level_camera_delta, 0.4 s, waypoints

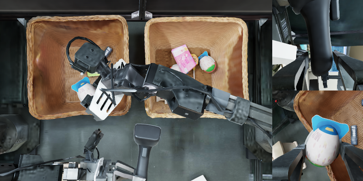R -120 546 13, -70 70 -10, 40 51 77, 46. L 12 561 -199, 100 2 -1, 2 -100 -1, 37. Camera 801, 0 100 5, 100 0 0

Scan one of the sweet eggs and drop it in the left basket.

R426638517482523502455 L500500500500500500463
